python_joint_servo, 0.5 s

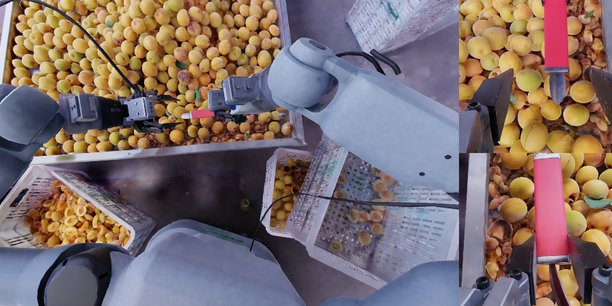R joints -125 -65 105 99 59 -30 -49, 410 122 583, 1 50 -87, 88 40 24, 24. L joints 154 -15 -135 -130 -56 31 50, 370 218 609, 47 -60 -65, -88 -40 -27, 57. Camera 209 29 1146, 17 5 -98, 29 -96 0
right.servo_j([-2.180, -1.130, 1.826, 1.730, 1.026, -0.515, -0.861])
right.gripper.move(0.024)
left.servo_j([2.683, -0.255, -2.357, -2.261, -0.970, 0.538, 0.868])
left.gripper.move(0.057)

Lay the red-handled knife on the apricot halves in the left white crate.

right.servo_j([-2.151, -1.154, 1.815, 1.721, 1.033, -0.518, -0.847])
right.gripper.move(0.000)
left.servo_j([2.693, -0.236, -2.342, -2.264, -0.969, 0.536, 0.833])
left.gripper.move(0.048)
